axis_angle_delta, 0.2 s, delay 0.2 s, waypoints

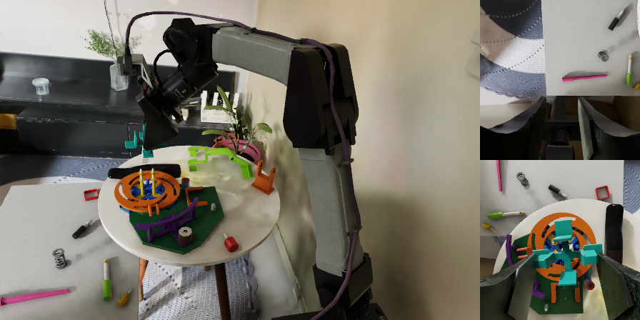R 366 1 199, -1 75 -66, 100 2 1, 67. L 269 300 239, 42 0 -91, -2 -100 0, 37. Camera -269 -20 560, 80 -24 -55, -21 -97 11

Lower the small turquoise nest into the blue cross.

right position: -0.2 0.1 -1.9; rotation: -0.64 0.57 -0.52 9.0; gripper: 2.6
left position: 0.0 0.0 0.0; rotation: 0.04 0.84 -0.55 0.1; gripper: 3.7
